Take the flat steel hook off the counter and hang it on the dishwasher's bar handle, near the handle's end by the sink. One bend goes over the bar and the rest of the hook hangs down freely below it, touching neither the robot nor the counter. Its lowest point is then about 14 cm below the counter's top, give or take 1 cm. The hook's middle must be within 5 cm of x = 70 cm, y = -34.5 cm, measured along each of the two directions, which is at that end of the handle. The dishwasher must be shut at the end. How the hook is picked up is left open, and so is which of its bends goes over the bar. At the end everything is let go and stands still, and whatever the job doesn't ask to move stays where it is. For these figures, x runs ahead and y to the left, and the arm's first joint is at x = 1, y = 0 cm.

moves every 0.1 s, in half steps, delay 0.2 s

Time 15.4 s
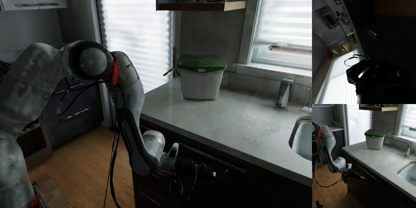C526 R559654399597508477501593536003e446540402

R537528545467476493498
R535520545471478494498
R533512544473478494498
R530508541473480494498
R527506537477482493498
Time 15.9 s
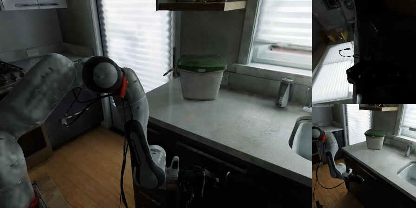C526 R563662403600501491500599516003e450551406

R525504536483486494498
R523504536487488495498
R525504536489490495498
R525502536490490498498
R522500531492492498498
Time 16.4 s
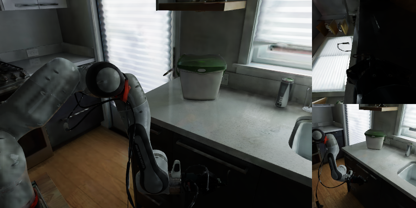C526 R565664405600498497502600507003e451555408

R519496527494494499498
R515494524496496499498
R513494523
R512494521
R512494521
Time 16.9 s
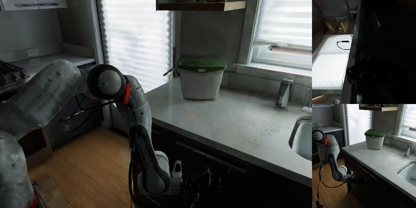C526 R567665406600498498502600504003e451557409

R510496519
R508500512
R503502505
hold
hold
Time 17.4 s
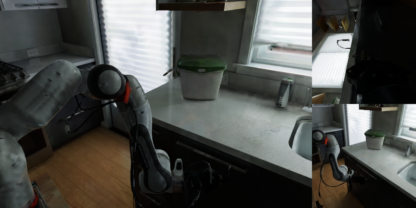C526 R568664409600497500503600503003e451557409

hold
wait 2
R503500505
R508500508
R512500513
R512500511
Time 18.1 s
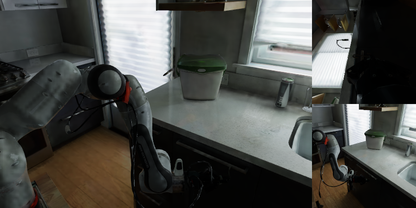C526 R568664409600498500502600503003e451557409

R512502511
R512502511
R514502511
R512502509
R514502509
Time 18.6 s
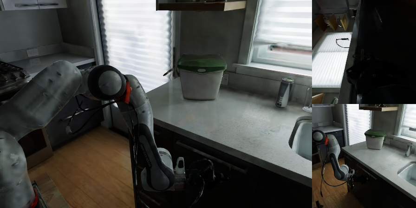C526 R570664412600498501502600503003e451558409

R514504509
R514504509
R513504507
R513504505
R515504505
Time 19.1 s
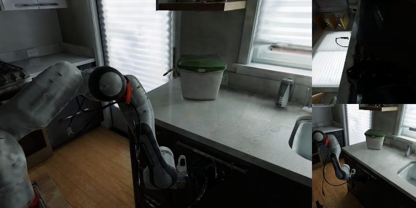C526 R572664415600498502502600503003e451559409

R512504503
R511508498
R509512496
R509516496
R511518496
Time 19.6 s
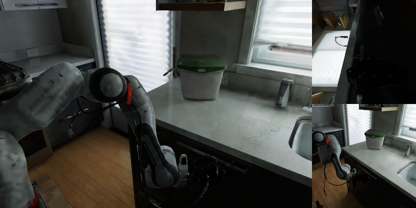C526 R574664417600498503502600502003e452560410

R509516496502506498498
R511518496502506498498
R511518496502506498498
R509516496502506498498
R510516494504508499498
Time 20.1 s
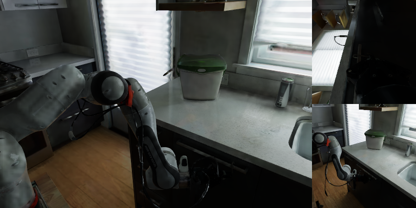C526 R574667418600498504502600502003e452563410

R510514494504508499498
R508510492504508499498
R508506492502508498498
R506504491502508498498
R506502491502508498498
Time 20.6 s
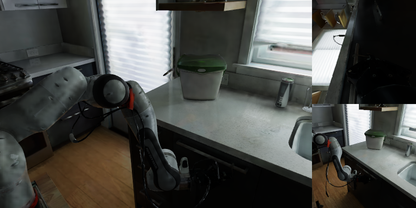C526 R575669419600498504502600502003e453565410

R504500491504508499498
R504500491504508499498
R504500491502508498498
R502500492
R499498494
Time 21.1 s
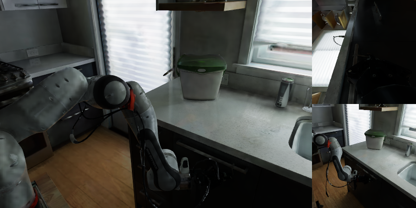C526 R576670419600498502502600503003e454566410

R499498496
hold
hold
hold
hold
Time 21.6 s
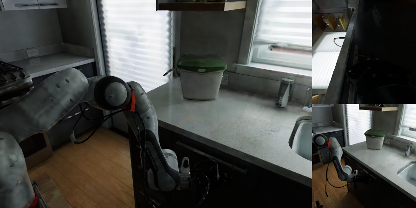C526 R576670418600497500503600503003e454566409

hold
hold
hold
R498500500500498500517
R498500500500498500517
R498500500500498500515
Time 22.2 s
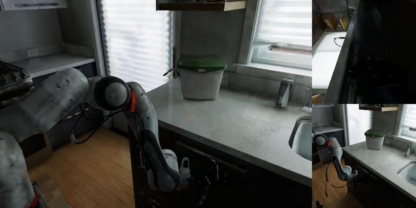C526 R576670418600497500503600503005e454566409

R498500502500498502505
hold
hold
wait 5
R494498501
R488498499
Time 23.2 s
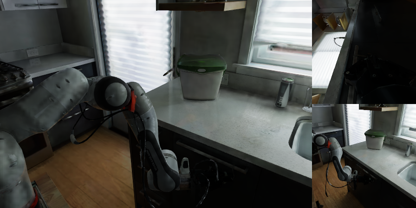C526 R576670418600497500503600503020e454566409

R473498500
R463496502
R446494503502500498521
R432490502505500497521
R427490496505502497539
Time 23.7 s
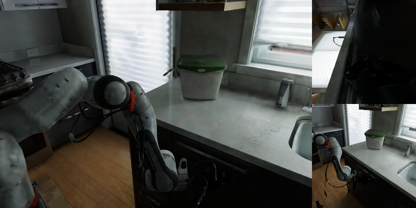C526 R572671418600499501501600501023e453565410

R429490489505504497530
R438488484505506497520
R450486483505506497511
R459484483505506497519
R467484483505506497517
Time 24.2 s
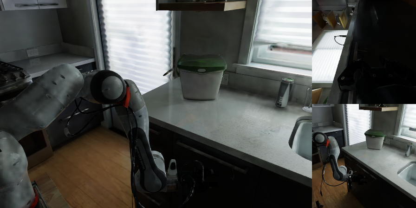C526 R561672418600499503501600501063e450562412

R471486483505506497515
R473486484505506497505
R474486486505506497500
R474486486505506497500
R478486489505506497500
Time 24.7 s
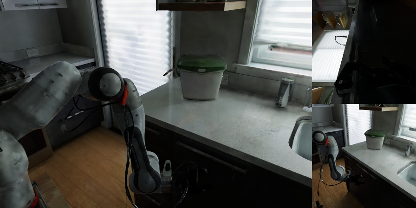C526 R556672416600499503501600501080e448560413

R484488490505506495500
R490488492505506495500
R493488492505506495500
R495488493505506495500
R495488493505506497500
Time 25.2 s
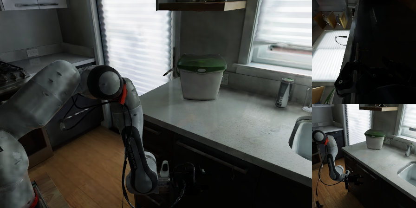C526 R554672415600499503501600501080e447559413

R497492497503504497500
R497494497
R498496500
hold
hold
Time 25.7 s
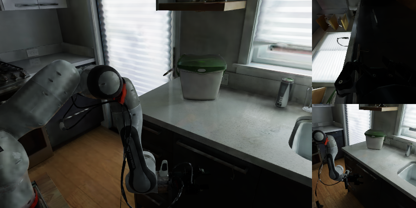C526 R553670415600497501503600503080e447558413

hold
hold
hold
hold
hold
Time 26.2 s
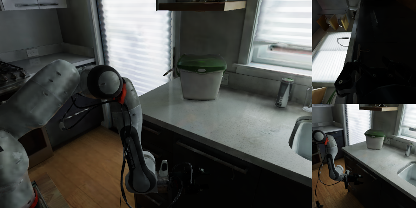C526 R553670415600497501503600503080e447558414

hold
hold
hold
hold
hold
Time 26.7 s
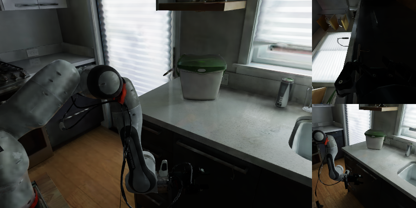C526 R553670415600497501503600503080e447558414

hold
hold
hold
hold
hold
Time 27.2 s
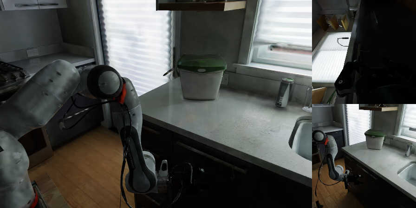C526 R553670415600497501503600503080e447558414

done
